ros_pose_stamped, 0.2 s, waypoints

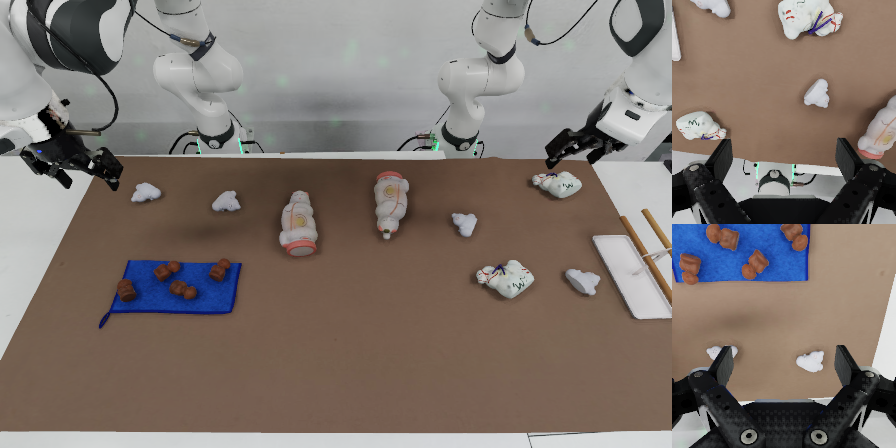R 528 -499 314, -11 -3 -99, -4 -100 4, 87. L 484 449 337, -21 -2 -98, 14 -99 -1, 88. Camera 1036 -40 875, -59 2 -80, 1 100 2
right_pose: {position: {x: 0.5279, y: -0.4989, z: 0.3144}, orientation: {x: 0.998, y: -0.020, z: -0.054, w: 0.018}}
right_gripper: {position: 0.0875}
left_pose: {position: {x: 0.4836, y: 0.4491, z: 0.3365}, orientation: {x: 0.992, y: 0.068, z: -0.106, w: 0.003}}
left_gripper: {position: 0.0878}

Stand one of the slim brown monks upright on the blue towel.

right_pose: {position: {x: 0.5298, y: -0.5025, z: 0.3023}, orientation: {x: 1.000, y: -0.004, z: -0.030, w: 0.006}}
